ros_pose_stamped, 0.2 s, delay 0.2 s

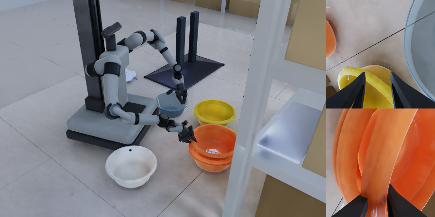R 553 -121 169, 61 24 -76, 70 28 65, 16. L 368 262 170, 34 -45 -83, -47 68 -56, 33. Camera 830 -1457 1333, -28 78 -56, 94 34 0
right_pose: {position: {x: 0.5526, y: -0.1213, z: 0.1687}, orientation: {x: 0.527, y: 0.775, z: 0.288, w: 0.196}}
right_gripper: {position: 0.0163}
left_pose: {position: {x: 0.3679, y: 0.2616, z: 0.1698}, orientation: {x: -0.289, y: 0.911, z: -0.277, w: 0.099}}
left_gripper: {position: 0.0333}

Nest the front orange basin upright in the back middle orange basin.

right_pose: {position: {x: 0.5525, y: -0.1191, z: 0.1583}, orientation: {x: 0.525, y: 0.775, z: 0.291, w: 0.197}}
right_gripper: {position: 0.0000}
left_pose: {position: {x: 0.3590, y: 0.2695, z: 0.1694}, orientation: {x: -0.285, y: 0.915, z: -0.269, w: 0.092}}
left_gripper: {position: 0.0339}
